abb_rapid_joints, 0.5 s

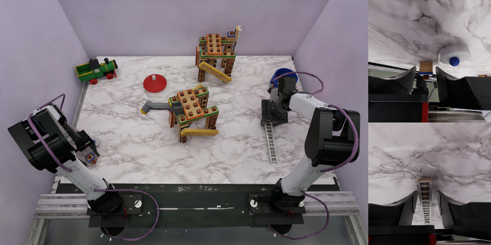R joints -7 102 63 -32 -2 -4, 346 -344 21, 31 -2 -95, -4 -100 1, 54. L joints 37 109 66 -64 2 -7, 182 435 18, -21 -21 -96, 71 -71 0, 54. Camera -107 49 848, 48 -1 -88, -1 -100 0
T_ROB_R: MoveAbsJ [-6.5,102.0,62.7,-31.6,-1.5,-3.7], vmax, fine, tool0;
T_ROB_R: g_MoveTo 54.4;
T_ROB_L: MoveAbsJ [37.2,108.8,66.3,-64.0,1.9,-6.7], vmax, fine, tool0;
T_ROB_L: g_MoveTo 54.3;

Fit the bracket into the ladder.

T_ROB_R: MoveAbsJ [-6.0,101.9,62.8,-31.2,-1.4,-3.1], vmax, fine, tool0;
T_ROB_R: g_MoveTo 53.9;
T_ROB_L: MoveAbsJ [36.5,107.3,64.8,-62.4,1.6,-7.1], vmax, fine, tool0;
T_ROB_L: g_MoveTo 53.7;
